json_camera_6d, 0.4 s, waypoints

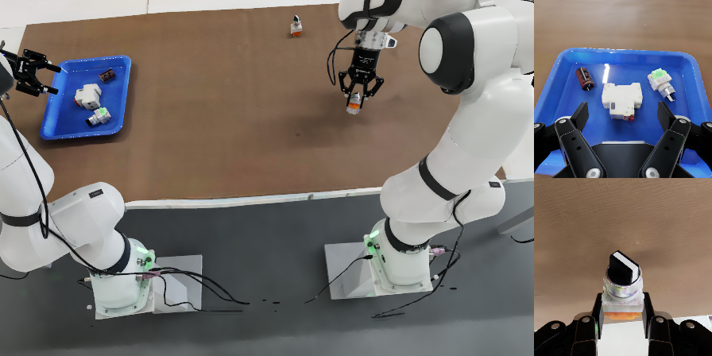R 274 -233 1107, -11 86 50, 97 20 -11, 37. L -650 -303 1107, 75 18 63, 14 89 -43, 85. Camera 967, -2 -43 -90
{"right": {"position": [0.274, -0.233, 1.107], "rotation": [0.196, -0.475, 0.858, 0.974, 0.196, -0.114], "gripper": 0.037}, "left": {"position": [-0.650, -0.303, 1.107], "rotation": [0.642, -0.415, -0.645, 0.143, 0.891, -0.431], "gripper": 0.085}}

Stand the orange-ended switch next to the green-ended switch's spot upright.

{"right": {"position": [0.273, -0.236, 1.099], "rotation": [0.200, -0.471, 0.859, 0.972, 0.203, -0.115], "gripper": 0.000}, "left": {"position": [-0.650, -0.303, 1.107], "rotation": [0.641, -0.415, -0.646, 0.144, 0.891, -0.430], "gripper": 0.085}}
